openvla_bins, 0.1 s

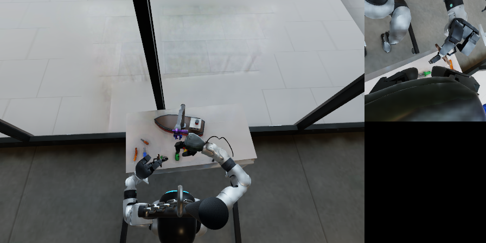R -6 153 900, -58 64 50, -81 -49 -32, 21, tips -29 71 131, -24 94 129, -57 44 58. L -117 207 950, 79 -32 53, 43 -32 -84, 18, tips 22 65 120, 22 86 124, 50 34 46. Camera 1100, 1 -42 -91

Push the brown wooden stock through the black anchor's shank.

128 128 128 128 128 128 71 128 128 128 128 128 128 128 128 128 126 127 131 131 115 128 0 128 128 128 128 128 128 128 128 128
